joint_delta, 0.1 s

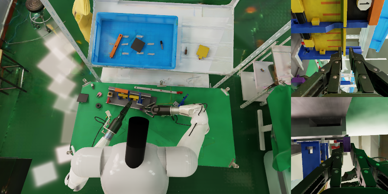R joints 74 -62 -105 14 5 -84 133, 348 -24 50, 12 91 -41, -99 15 4, 13. L joints -8 64 27 -72 -6 49 -4, 375 58 144, 85 -52 0, 0 0 100, 13. Camera 40 -42 1347, 30 -1 -95, -1 -100 1

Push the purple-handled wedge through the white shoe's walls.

R501496500489500493503514 L500500500500500500500501
